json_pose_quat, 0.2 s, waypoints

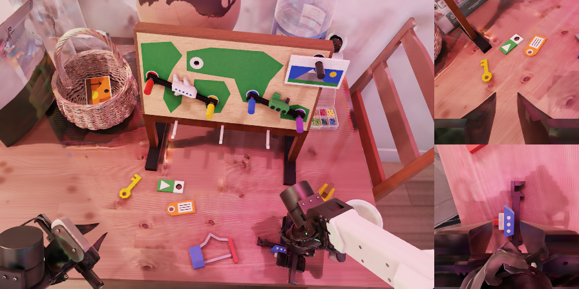R 223 -170 25, 3 17 -99, 97 -24 -2, 37. L 228 215 134, 67 -41 -61, -67 -68 -28, 23. Camera 0 4 849, 52 -3 -85, -1 -100 3
{"right": {"position": [0.223, -0.170, 0.025], "rotation": [0.059, -0.785, -0.614, -0.063], "gripper": 0.037}, "left": {"position": [0.228, 0.215, 0.134], "rotation": [0.041, 0.807, -0.395, 0.437], "gripper": 0.023}}

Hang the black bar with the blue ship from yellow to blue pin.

{"right": {"position": [0.225, -0.169, 0.024], "rotation": [0.058, -0.785, -0.613, -0.067], "gripper": 0.038}, "left": {"gripper": 0.024}}
